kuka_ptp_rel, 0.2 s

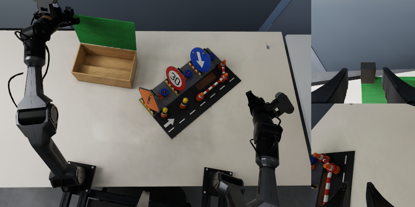R joints -12 65 -44 -13 33 49, 309 -415 205, 69 -26 -68, -65 -63 -42, 21. L joints 15 124 -122 -22 37 26, 621 352 298, 87 -10 -48, -11 -99 0, 43. Camera 43 -14 970, 30 0 -95, 4 -100 1

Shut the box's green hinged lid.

R: GRIP(20.2)
L: PTP_REL {A1 -0.15, A2 1.26, A3 -1.70, A4 0.38, A5 0.33, A6 -0.47}
L: GRIP(44.3)
